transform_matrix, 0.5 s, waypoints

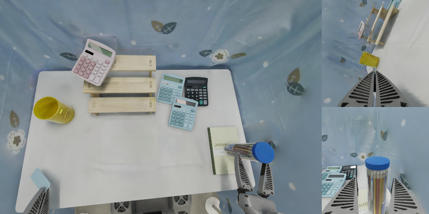R 320 -367 158, 92 -29 -25, -30 -95 -1, 95. L 272 362 110, 96 -2 -28, -26 -38 -89, 2. Camera 393 -4 663, 27 -9 -96, -7 -99 8
right matrix: 0.241 -0.302 0.922 0.320 -0.084 -0.953 -0.291 -0.367 0.967 -0.007 -0.255 0.158; gripper: 0.095
left matrix: 0.092 -0.265 0.960 0.272 -0.925 -0.378 -0.015 0.362 0.367 -0.887 -0.280 0.110; gripper: 0.002

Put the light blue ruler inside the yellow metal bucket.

right matrix: 0.339 -0.294 0.894 0.296 -0.101 -0.956 -0.276 -0.303 0.935 0.004 -0.354 0.202; gripper: 0.102
left matrix: 0.227 -0.184 0.956 0.345 -0.784 -0.618 0.067 0.367 0.579 -0.765 -0.284 0.158; gripper: 0.000
